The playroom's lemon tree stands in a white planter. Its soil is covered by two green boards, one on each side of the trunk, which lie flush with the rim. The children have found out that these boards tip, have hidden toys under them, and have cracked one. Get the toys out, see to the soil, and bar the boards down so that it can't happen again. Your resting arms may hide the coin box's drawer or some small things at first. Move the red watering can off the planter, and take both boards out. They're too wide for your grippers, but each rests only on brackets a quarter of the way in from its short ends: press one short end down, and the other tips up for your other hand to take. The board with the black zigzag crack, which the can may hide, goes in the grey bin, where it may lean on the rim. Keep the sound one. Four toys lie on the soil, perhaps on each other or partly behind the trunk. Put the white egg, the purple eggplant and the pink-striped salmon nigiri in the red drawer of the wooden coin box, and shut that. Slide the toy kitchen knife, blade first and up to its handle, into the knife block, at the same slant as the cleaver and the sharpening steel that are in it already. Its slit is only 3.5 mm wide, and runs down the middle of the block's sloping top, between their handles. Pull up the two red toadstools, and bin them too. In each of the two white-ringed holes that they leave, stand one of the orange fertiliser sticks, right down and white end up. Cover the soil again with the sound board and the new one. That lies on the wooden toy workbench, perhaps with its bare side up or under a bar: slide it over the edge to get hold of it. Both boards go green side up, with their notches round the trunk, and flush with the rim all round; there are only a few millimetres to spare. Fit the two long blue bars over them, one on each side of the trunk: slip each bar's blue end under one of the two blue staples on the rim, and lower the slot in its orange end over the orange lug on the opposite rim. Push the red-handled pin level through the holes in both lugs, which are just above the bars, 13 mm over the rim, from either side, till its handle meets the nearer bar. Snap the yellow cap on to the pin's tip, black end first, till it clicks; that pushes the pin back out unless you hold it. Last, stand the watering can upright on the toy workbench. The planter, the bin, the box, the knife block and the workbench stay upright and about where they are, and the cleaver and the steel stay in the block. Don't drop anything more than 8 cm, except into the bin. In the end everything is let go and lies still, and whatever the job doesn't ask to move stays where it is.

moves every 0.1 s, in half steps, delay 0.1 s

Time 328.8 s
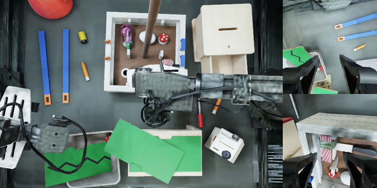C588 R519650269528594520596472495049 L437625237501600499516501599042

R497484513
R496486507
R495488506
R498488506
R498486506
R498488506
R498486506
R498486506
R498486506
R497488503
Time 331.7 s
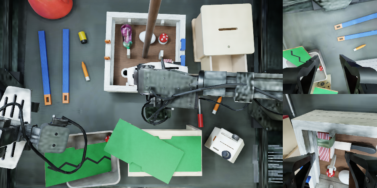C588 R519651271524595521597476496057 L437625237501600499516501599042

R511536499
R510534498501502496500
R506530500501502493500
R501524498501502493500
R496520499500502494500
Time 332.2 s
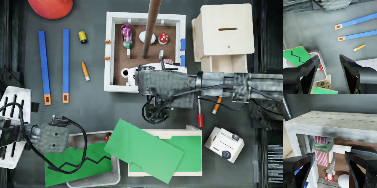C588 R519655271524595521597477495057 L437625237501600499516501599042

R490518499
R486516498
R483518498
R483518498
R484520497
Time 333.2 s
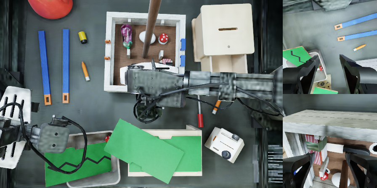C588 R514655272525595521597476494058 L437625237501600499516501599042

R508494497
R511490496
R511488496
R511490496
R511492496
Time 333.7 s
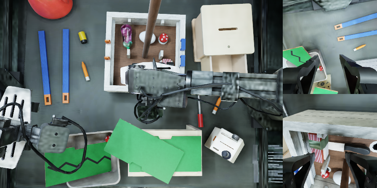C588 R514653272525595521597476494058 L437625237501600499516501599042

R511494496
R513496498
R513496498
R514496496
R514500496
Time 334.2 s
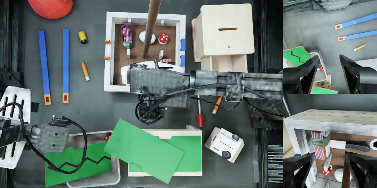C588 R515650271525595521597476494058 L437625237501600499516501599042

R511502496
R510504498
R510506498
R510506498
R508504497
R510504498
R508504497
R508504497
R508506497
R508506497
R508506497
R507506498
R504504498
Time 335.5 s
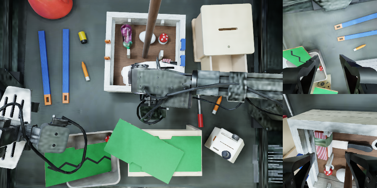C588 R516650271526594521597475494058 L437625237501600499516501599042

hold
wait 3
R504506498
R510512498
R513516498
R513516498
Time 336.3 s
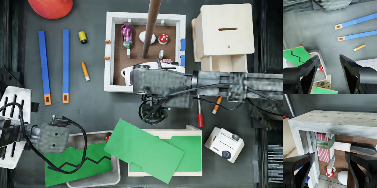C588 R518652271527594520596474495058 L437625237501600499516501599042

R510516501
R507516501
R503514500
R503514500
R502514501
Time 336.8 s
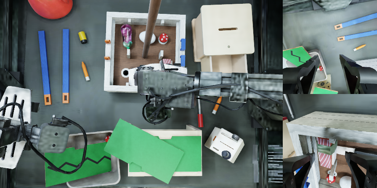C588 R520655271526594520596474495058 L437625237501600499516501599042

R502514501
R502516501
R499514502
R500518503
R503522503
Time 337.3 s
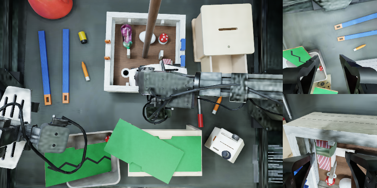C588 R520657271525595520597475495058 L437625237501600499516501599042

R503520503
R504518501
R503514503
R502512501
R504512501
R502512501
R502512501
R502512501
R502514501
R502514501
R502512501
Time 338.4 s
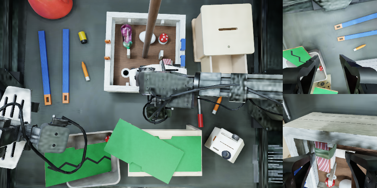C588 R520658271525595520597475495058 L437625237501600499516501599042

R502512501
R502510501
R502510501
R500512500
R497512500
R494512500
R490512499
R487512500
R484512500
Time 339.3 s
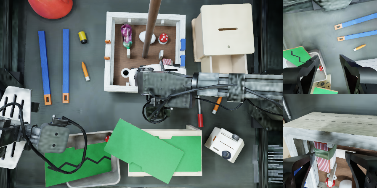C588 R520658271527594521596474495058 L437625237501600499516501599042

R482512500
R477512499
R474512499
R476514500
R473512501
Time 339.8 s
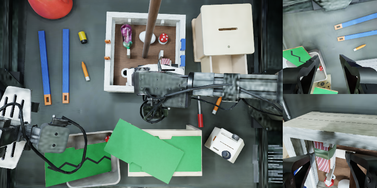C588 R519658271528594521596473494058 L437625237501600499516501599042

R473512501
R474512499
R474512499
R480514499
R483512498
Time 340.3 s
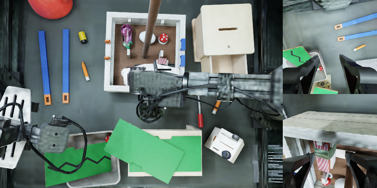C588 R516658271528594521596473494058 L437625237501600499516501599042

R484512497
R484512497
R484512497
R484514500
R484514500
R486512498
R486512498
R486512498
R486512498
R486512498
R486512498
R493510499500498506489
R498508499502498507489
R498508499502498507492
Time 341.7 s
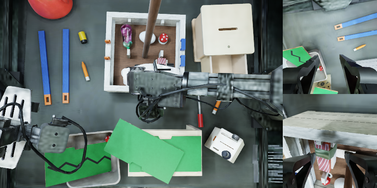C588 R516658272528594521596473494053 L437625237501600499516501599042

R501510498503498508500
R506508500503500508500
R506508500503500505500
R507510498502500504500
R507512498503498503500
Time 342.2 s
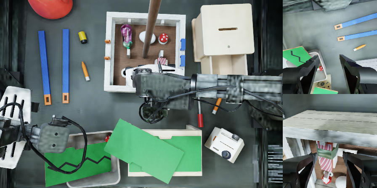C588 R517657272522595524597478494049 L437625237501600499516501599042

R507512498503498503500
R507514498503500503500
R508516497
R510516498500500503500
R508518497
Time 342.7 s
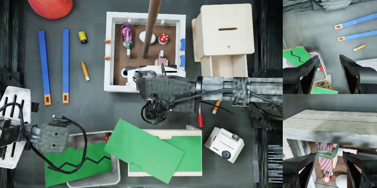C588 R517657271518595526598482494048 L437625237501600499516501599042

R511518496
R508518497
R510518498
R508518497
R507518498
R507518498
R510520495
R510520495
R510518498
R510518498
R508518497
R508518497
R508520497
R508518497
R507518495
R508518497
R511524496
R512528492
R512528492
